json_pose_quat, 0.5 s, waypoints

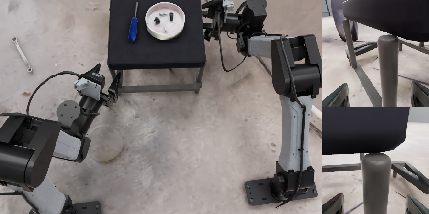R 535 -132 137, 27 96 0, 96 -27 -1, 63. L 376 146 141, 86 -51 1, -50 -86 -6, 63. Camera -39 39 883, 36 -4 -93, -13 -99 -1
{"right": {"position": [0.535, -0.132, 0.137], "rotation": [0.430, -0.566, -0.423, -0.562], "gripper": 0.063}, "left": {"position": [0.376, 0.146, 0.141], "rotation": [0.167, 0.673, -0.203, 0.691], "gripper": 0.063}}

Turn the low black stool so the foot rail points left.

{"right": {"position": [0.502, -0.192, 0.133], "rotation": [0.364, -0.615, -0.358, -0.601], "gripper": 0.064}, "left": {"position": [0.357, 0.177, 0.133], "rotation": [0.228, 0.681, -0.227, 0.658], "gripper": 0.064}}
